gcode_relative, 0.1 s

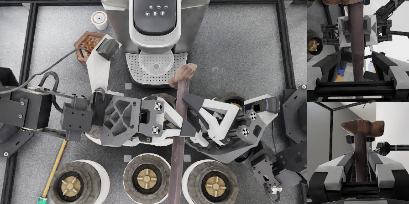R -40 -46 372, 56 73 39, 4 44 -90, 19. L -90 -34 372, -6 -90 -42, -7 -42 91, 54. Camera -163 -2 805, 27 2 -96, 0 -100 -2

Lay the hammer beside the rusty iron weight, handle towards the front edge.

T1 G91 G1 X0.0 Y0.0 Z0.0 A0.0 B0.0 C0.0 S0.0
T2 G91 G1 X-0.3 Y-0.2 Z-0.8 A0.0 B0.0 C0.0 S54.2
